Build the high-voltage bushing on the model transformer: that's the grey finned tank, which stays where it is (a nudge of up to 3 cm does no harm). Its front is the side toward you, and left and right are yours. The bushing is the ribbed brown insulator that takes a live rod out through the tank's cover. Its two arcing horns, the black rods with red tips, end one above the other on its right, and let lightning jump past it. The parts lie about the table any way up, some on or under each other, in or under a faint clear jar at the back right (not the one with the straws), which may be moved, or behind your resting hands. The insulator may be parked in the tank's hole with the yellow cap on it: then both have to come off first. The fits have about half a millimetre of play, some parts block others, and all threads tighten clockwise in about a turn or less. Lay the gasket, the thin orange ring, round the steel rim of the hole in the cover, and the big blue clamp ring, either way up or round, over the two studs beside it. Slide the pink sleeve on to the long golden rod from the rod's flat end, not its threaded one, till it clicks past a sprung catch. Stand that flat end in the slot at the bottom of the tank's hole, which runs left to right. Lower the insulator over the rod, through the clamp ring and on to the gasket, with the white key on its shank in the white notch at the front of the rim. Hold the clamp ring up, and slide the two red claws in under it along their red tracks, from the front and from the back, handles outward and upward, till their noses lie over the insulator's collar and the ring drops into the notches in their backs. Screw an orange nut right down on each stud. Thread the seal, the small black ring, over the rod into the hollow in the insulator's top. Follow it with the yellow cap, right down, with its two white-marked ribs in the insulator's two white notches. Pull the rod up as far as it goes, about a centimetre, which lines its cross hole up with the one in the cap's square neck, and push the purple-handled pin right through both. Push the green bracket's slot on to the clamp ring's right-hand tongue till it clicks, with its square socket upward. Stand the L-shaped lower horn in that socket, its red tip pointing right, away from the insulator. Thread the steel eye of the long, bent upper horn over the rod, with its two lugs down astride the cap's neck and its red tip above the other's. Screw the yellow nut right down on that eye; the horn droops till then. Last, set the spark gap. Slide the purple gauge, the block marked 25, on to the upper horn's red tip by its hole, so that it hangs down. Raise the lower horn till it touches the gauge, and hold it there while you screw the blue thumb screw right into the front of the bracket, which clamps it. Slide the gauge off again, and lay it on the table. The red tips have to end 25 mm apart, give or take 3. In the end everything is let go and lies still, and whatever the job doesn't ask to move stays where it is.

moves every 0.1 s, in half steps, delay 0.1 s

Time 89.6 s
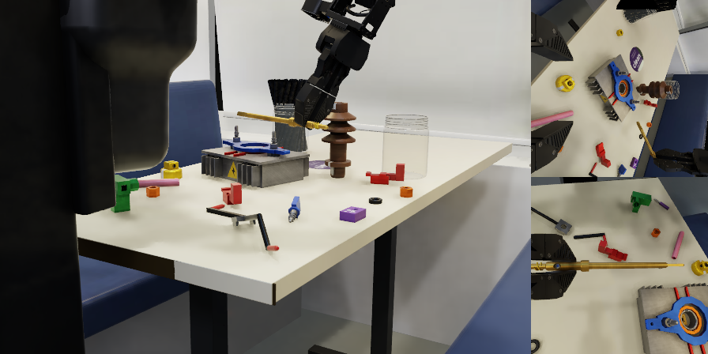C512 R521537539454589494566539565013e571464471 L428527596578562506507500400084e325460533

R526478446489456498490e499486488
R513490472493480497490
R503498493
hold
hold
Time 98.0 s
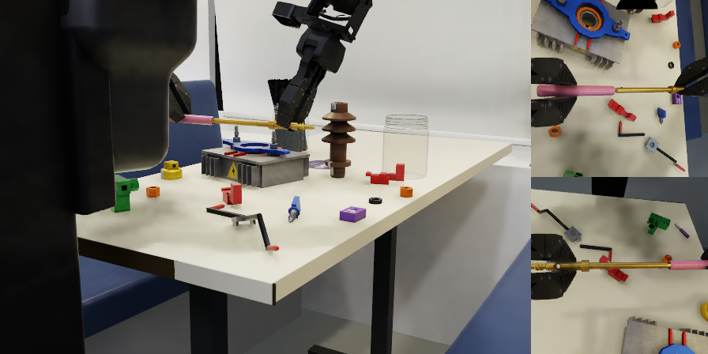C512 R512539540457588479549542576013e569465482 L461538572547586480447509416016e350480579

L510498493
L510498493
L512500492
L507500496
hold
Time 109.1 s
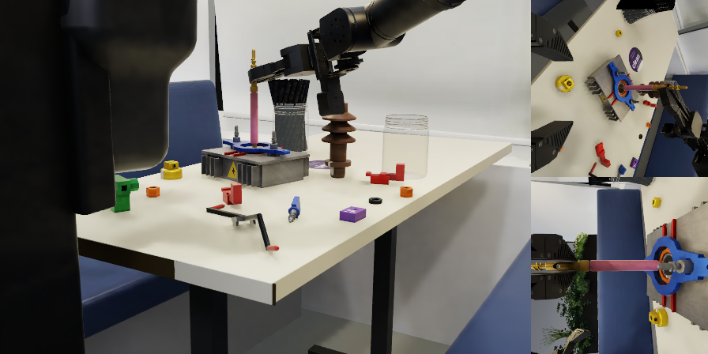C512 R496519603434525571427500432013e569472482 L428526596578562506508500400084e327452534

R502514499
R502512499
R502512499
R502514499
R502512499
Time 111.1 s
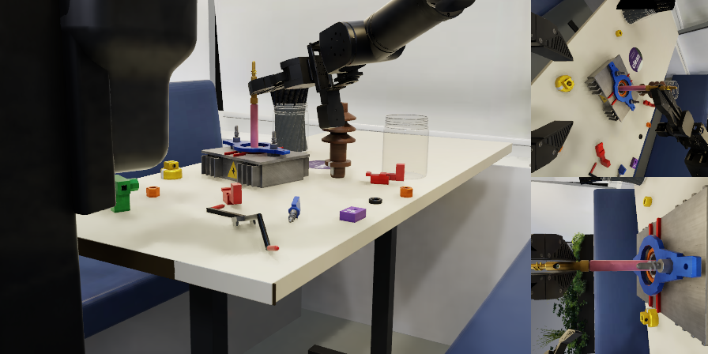C512 R496525603435526571426500432013e568474483 L428526596578562506508500400084e327452534

R500502500500500500508
hold
hold
hold
hold
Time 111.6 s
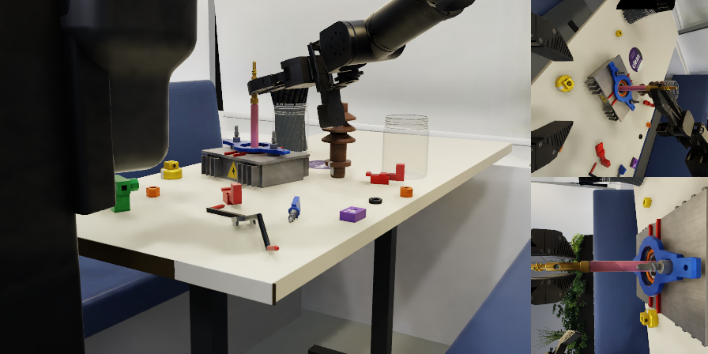C512 R496525603435526571426500432021e569474482 L428526596578562506508500400084e327452534

R508498490
R515494480
R539488472495502496505
R554486466490506492505
R580486490474516483519
R594492507460522476517
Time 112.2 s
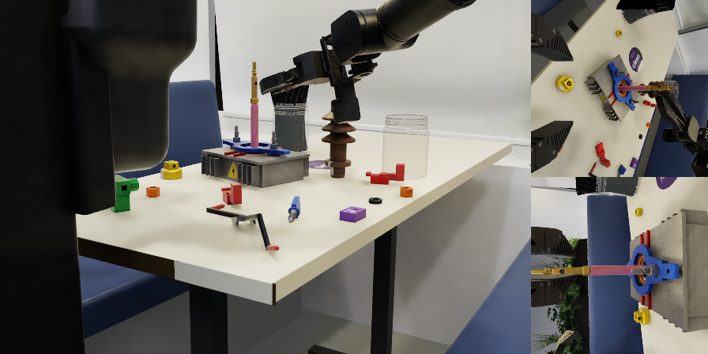C512 R505526597439535571424498435027e570470477 L428526596578562506508500400084e327452534

R601482521459524472528
R602482526461524471521e478436546
R602494526458524470531e468442567
R600500527458524470523
R588532523463522474534
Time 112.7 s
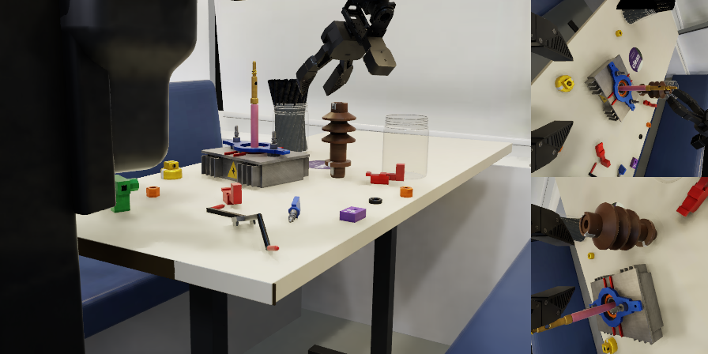C512 R531527600467573559411496455064e566455486 L428526596578562506508500400084e327452534

R576562519468520478525
R545592506479512487527
R517600503489504495517
R505582497494502499513
R499554496498500501507e505536504
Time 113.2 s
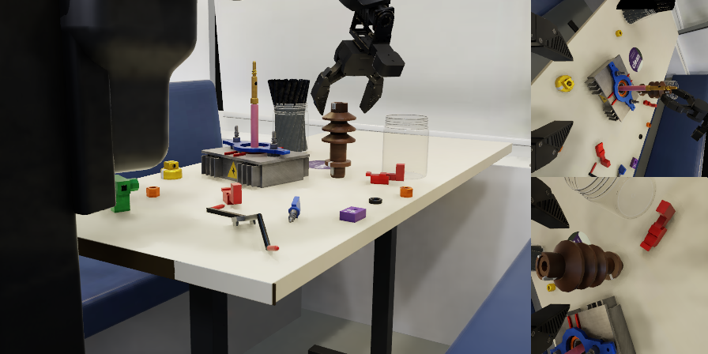C512 R544544604483587547406500466102e558455501 L428526596578562506508500400084e327452534

R499522498e506520498
R499508498
hold
hold
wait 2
R496510505500500500489
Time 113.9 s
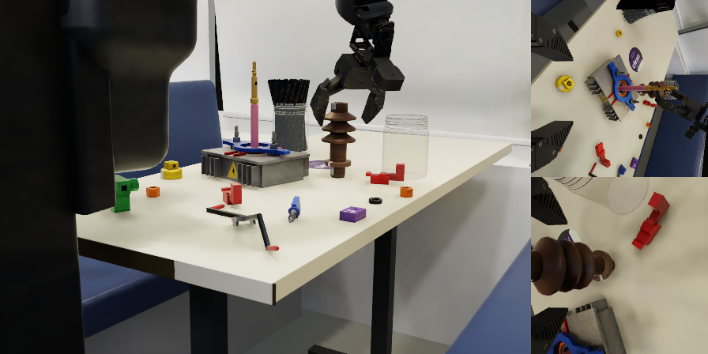C512 R544549603483587547406500466107e558459502 L428526596578562506508500400084e327452534

R495522511500500500489
R491538516500500500486
R493546519498500501490
R495532511497500499495
R498512501
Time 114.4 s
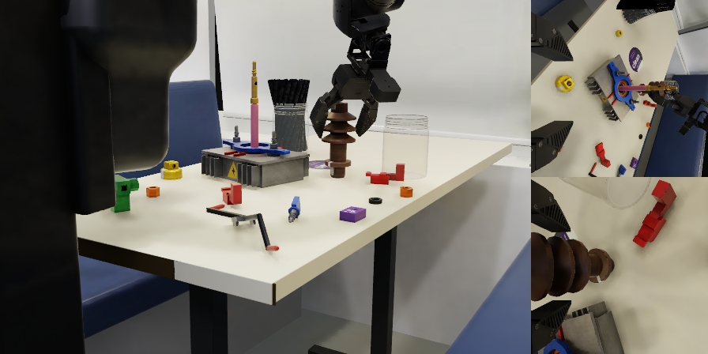C512 R543555607482586547406499466092e556462505 L428526596578562506508500400084e327452534

R500500500500500500472
R500500500500500500472
R500500500500500500477
R500500500500500500488
R500500500500500500488
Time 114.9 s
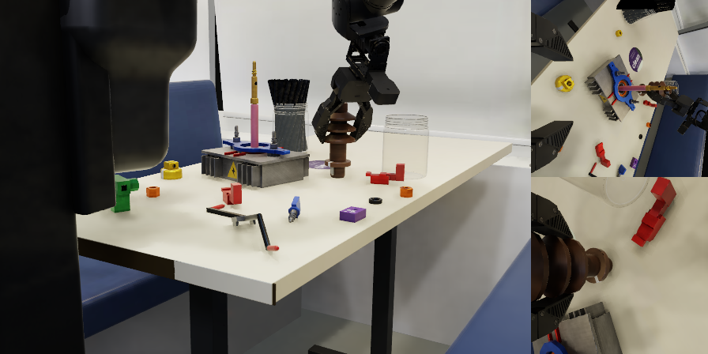C512 R543556607482587547406499466076e556463506 L428526596578562506508500400084e327452534

R500500500500500500488
R500486500
R500474500
R485442503
R471418503
R452394508
R444386506
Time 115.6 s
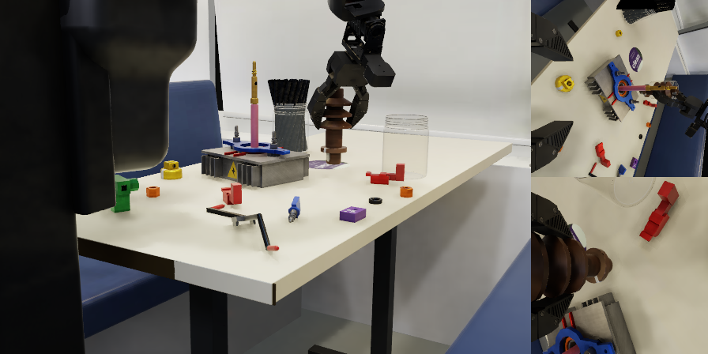C512 R539546606482587545406499467076e555457505 L428526596578562506508500400084e327452534

R437382506
R436382505
R437382504e479458505
R437382506e474458508
R433382509
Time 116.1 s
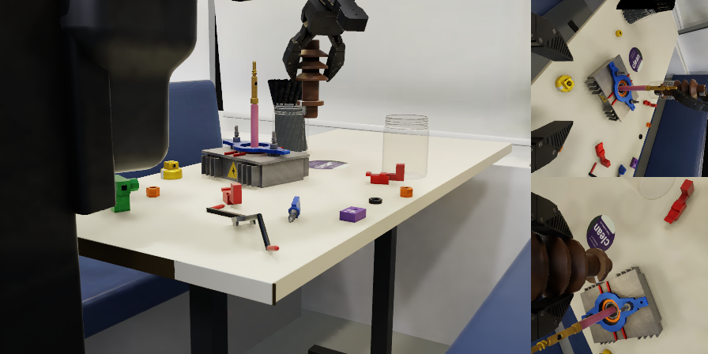C512 R525519605483587545406499466076e551445505 L428526596578562506508500400084e327452534

R438384505
R437386504
R434388506
R421414505
R411438504
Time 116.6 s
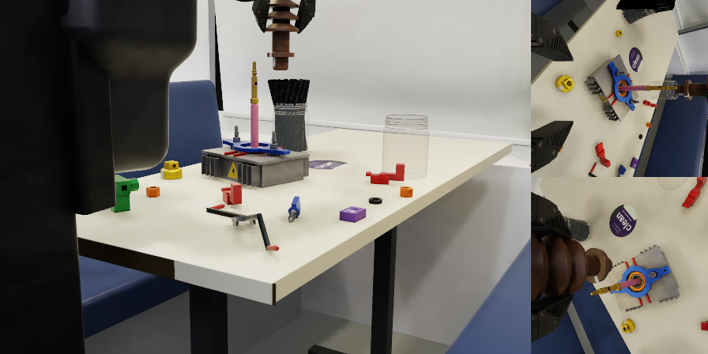C512 R508494605482587546406498466076e540433508 L428526596578562506508500400084e327452534

R430470499
R455486501502502496490
R485496503
R493498500
hold
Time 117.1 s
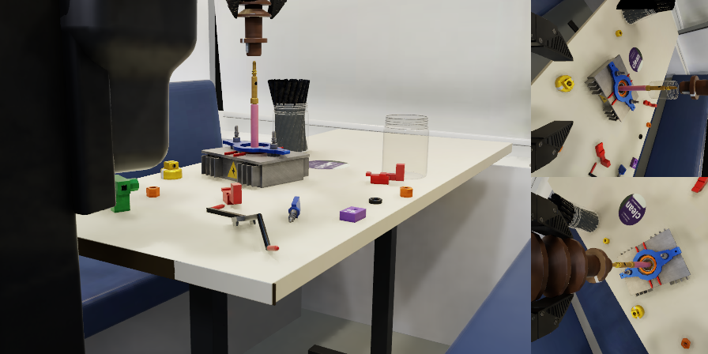C512 R495488605483587547406500467076e533428510 L428526596578562506508500400084e327452534

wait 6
R500510500499500503490
R500524500
R502532499
R501534497
R501534497
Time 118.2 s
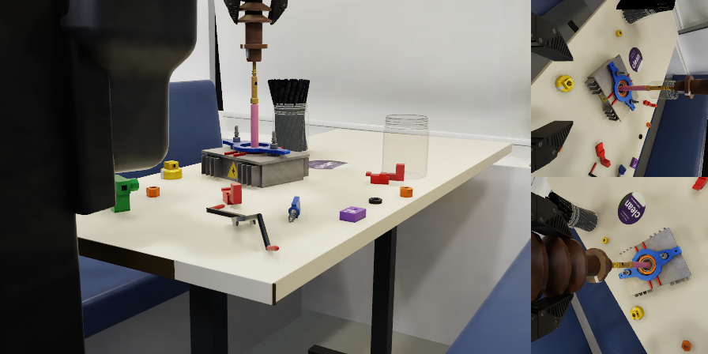C512 R495492605483587547406500467076e535430510 L428526596578562506508500400084e327452534

R501536497
R499544498
R499552498
R501556497
R502556496
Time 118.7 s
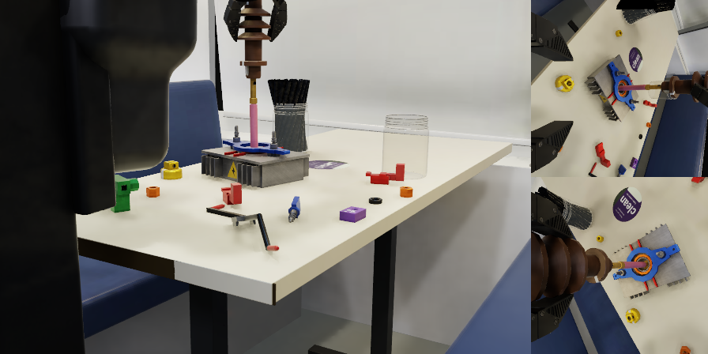C512 R495502606483586547406499467076e539434511 L428526596578562506508500400084e327452534

R501556497
R501556497
R501560497
R501564497e520548508
R499566496e518552509
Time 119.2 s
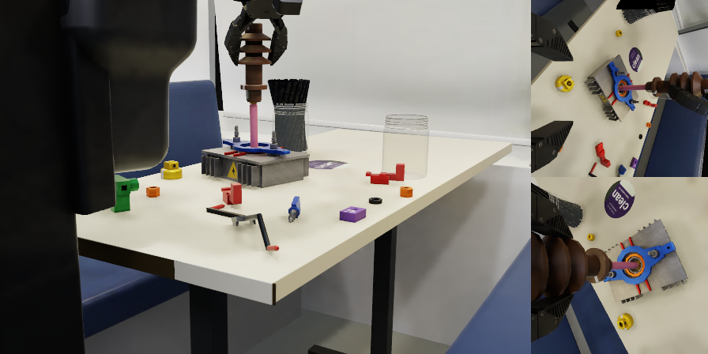C512 R495515606483586548406500467076e543441511 L428526596578562506508500400084e327452534

R495564496
R495562496
R498564497
R499568496
R498568494
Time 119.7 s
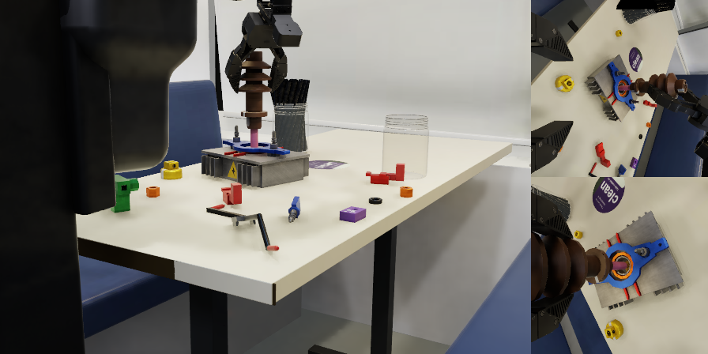C512 R495530606483586548406500467076e546451513 L428526596578562506508500400084e327452534

R498540494
R499516496e504518502
Re501512502
hold
hold
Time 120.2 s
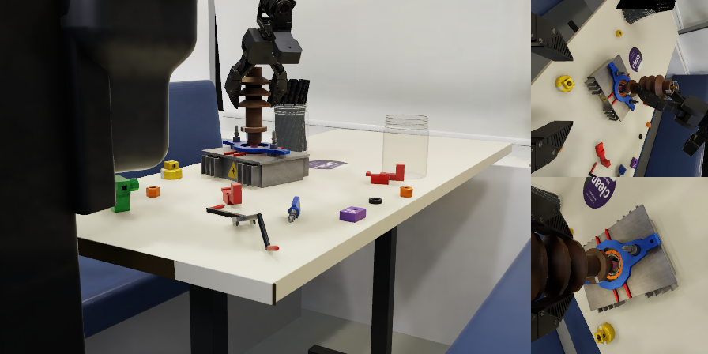C512 R495536605483587547406499467076e547456513 L428526596578562506508500400084e327452534

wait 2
R500506500
R502510499
R502514499503500501490
R502514499
R499516496
